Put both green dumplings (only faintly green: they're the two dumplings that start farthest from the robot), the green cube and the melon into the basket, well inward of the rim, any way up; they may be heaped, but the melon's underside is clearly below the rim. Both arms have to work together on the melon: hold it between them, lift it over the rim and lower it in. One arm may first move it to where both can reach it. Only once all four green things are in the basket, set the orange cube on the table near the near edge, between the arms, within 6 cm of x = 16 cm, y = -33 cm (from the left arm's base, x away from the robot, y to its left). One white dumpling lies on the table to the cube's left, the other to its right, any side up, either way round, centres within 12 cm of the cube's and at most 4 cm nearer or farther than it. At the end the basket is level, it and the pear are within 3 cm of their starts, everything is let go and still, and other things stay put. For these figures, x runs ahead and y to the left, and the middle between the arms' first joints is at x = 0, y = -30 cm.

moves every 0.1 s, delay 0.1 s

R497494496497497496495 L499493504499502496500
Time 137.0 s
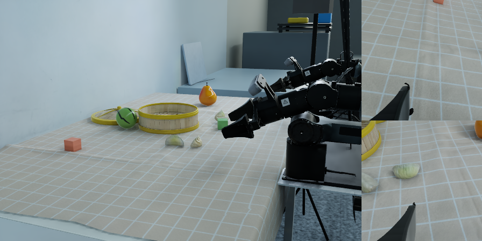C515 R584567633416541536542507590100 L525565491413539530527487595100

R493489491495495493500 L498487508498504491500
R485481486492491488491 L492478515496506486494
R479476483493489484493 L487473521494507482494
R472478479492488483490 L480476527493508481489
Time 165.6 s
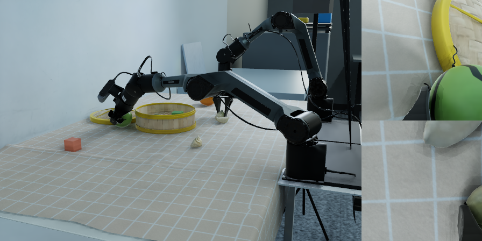C515 R537593630492597476407502537022 L440583598462558572543443569071

hold
hold
R499490499500500500505 L499493490499501500500
R497479499 L498485479499502500500
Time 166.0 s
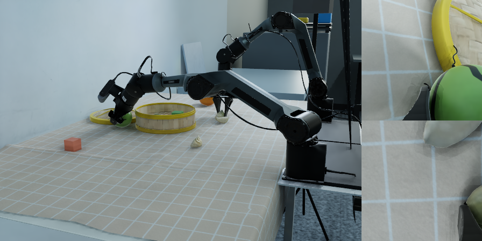C515 R537593630492597475407502537022 L441583598462558572544443570071

R489470494499503501500 L500481469499506502500
R480462491499506502500 L499476462499508504500
R479465491499507502500 L498474465500508506500
R476468489499508502500 L500472468500508506500
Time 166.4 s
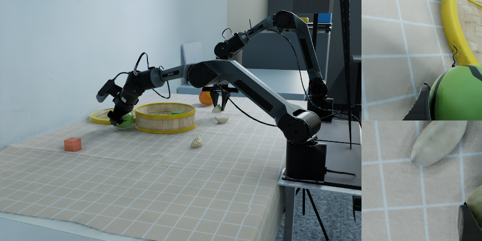C515 R532584627490596474409502542022 L442582587468561572549446568071

R473469487498509502500 L503472469500509506500
R471469485498510502500 L506474469500509506500
R469473484498510501500 L509476470500510506500
R468476483497511501500 L509477468500509506500
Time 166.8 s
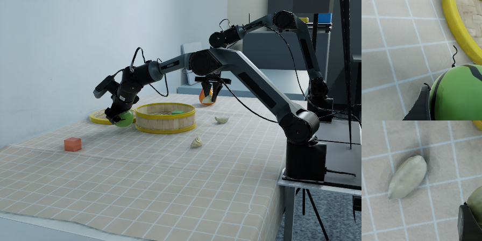C515 R522575623484595474415500552022 L445578577473562574558449563071

R467478483497511501500 L510478468500509506500
R466481482498511502500 L513479469500510506500
R464484481498511503500 L515480470500510506500
R464486482498511504500 L516481471500510506500
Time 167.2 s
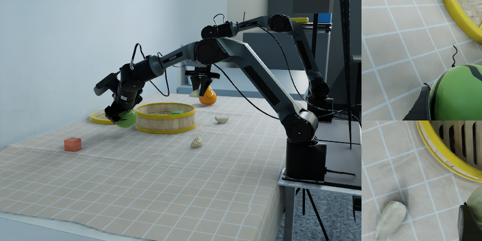C515 R510569617478594474422499563022 L449575566478563575567454558071

R465493483498511503500 L520482471500510506500
R465499484498510502500 L524483470500511506500
R472502488499508501500 L520484475500509506500
R478511491499507499500 L524485478500509506500
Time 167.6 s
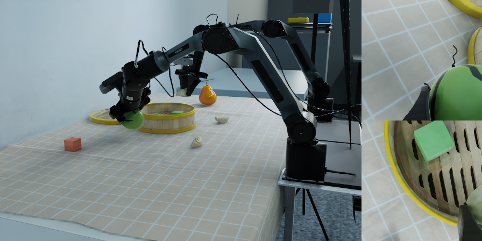C515 R499569610473593474430500571022 L457574556485564576575458551071

R482519494499507498500 L529487480500510506500
R485518496500506498500 L526487484500509505500
R488521498500505500500 L529489488500510506500
R490522500501505502500 L534490491500510506500
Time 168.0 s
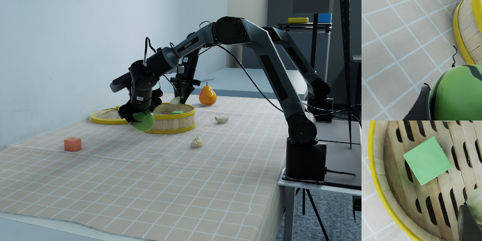C515 R495576608476593473435505576022 L467573550490565575582463543071

R492519502501504503500 L531490493500509505500
R495518502501502502500 L532491499500509505500
R496516502 L534492504500510506500
R497511501 L530493505500509506500
